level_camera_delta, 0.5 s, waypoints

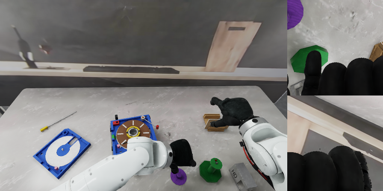R 299 486 392, -36 85 38, -16 34 -92, 67, tips -23 -108 192, -6 -194 204, 2 -129 114, 45 -151 89, 21 -128 75. L 149 625 247, 9 99 -10, 84 -2 54, 36, tips -28 137 206, -26 173 194, -16 130 115, -2 131 104, 11 127 98. Camera 711, 0 70 72, 100 -1 0

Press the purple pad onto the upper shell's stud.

R500500500500501500502t500500500 L503534490499502502503t500500500i500500500l500500500
